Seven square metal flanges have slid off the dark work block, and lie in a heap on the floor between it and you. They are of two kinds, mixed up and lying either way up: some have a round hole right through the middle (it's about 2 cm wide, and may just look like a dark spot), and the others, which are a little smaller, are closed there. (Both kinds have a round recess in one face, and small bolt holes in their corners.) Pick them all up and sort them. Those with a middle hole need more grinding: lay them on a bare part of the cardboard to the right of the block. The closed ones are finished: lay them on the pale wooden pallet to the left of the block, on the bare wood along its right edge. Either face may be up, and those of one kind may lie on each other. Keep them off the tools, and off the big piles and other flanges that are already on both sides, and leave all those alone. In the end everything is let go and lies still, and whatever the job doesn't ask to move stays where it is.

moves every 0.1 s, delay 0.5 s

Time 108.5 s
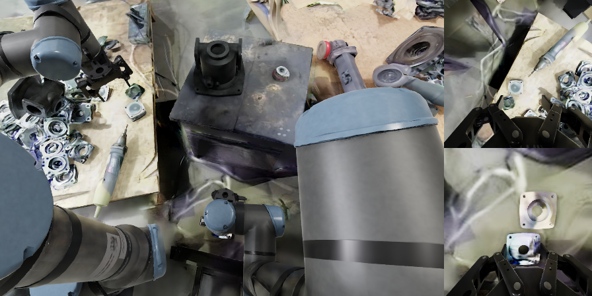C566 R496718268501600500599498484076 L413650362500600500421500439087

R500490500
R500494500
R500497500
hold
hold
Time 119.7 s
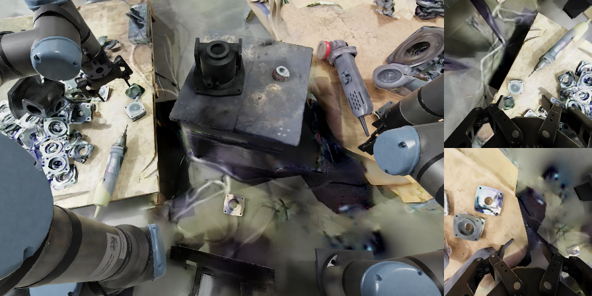C566 R595652320495599509443504418088 L413650362500600500421500439087

R455502435497475496500
R466503444498478496500
R476503455498482497500
R485503467499487497500
R491502479499492498500
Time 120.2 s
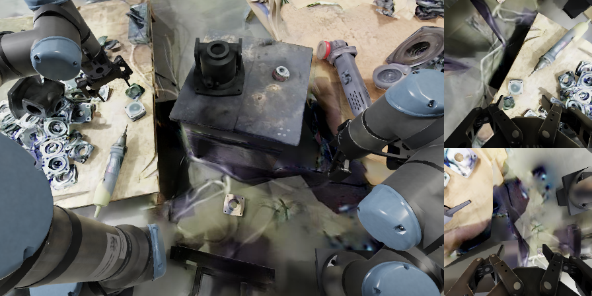C566 R568649303496600503468501405088 L413650362500600500421500439087

R496502488500496499500
R498502494
R500501497
R500501498
hold
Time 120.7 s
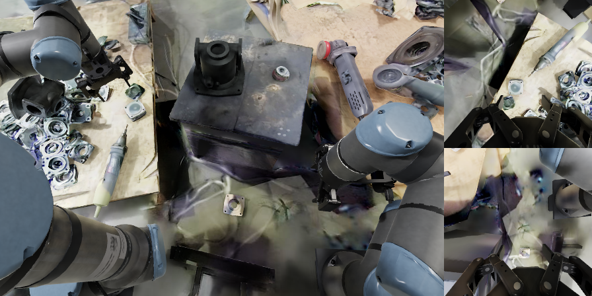C566 R557650287499600500489500401088 L413650362500600500421500439087

hold
hold
hold
R497503501
R488507504
